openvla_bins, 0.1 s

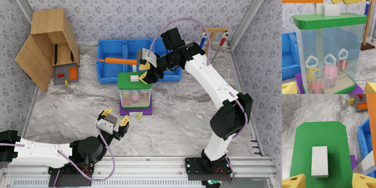R 2 -85 806, -80 29 52, 0 -87 49, 45. L -92 84 801, 43 -79 44, 90 37 -21, 64. Camera 943, 0 -49 -87

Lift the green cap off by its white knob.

128 128 128 128 128 128 122 128 128 128 128 128 128 174
